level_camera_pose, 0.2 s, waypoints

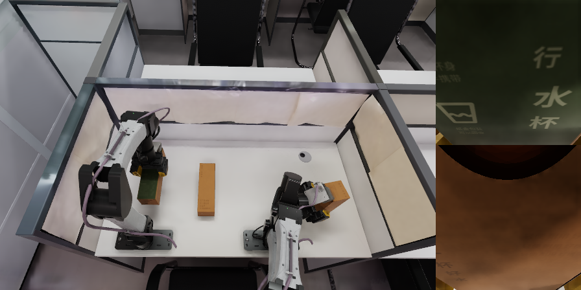R 390 814 288, 91 38 17, 20 -2 -98, 77. L -222 787 376, -1 97 -24, 100 1 0, 66. Camera 931, 2 84 54, 100 -3 0
R598703322591538517520498402077 L444697344499597476600501500066

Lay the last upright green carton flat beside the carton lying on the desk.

R597704323590540519521499402069 L444697344499597476600501500062
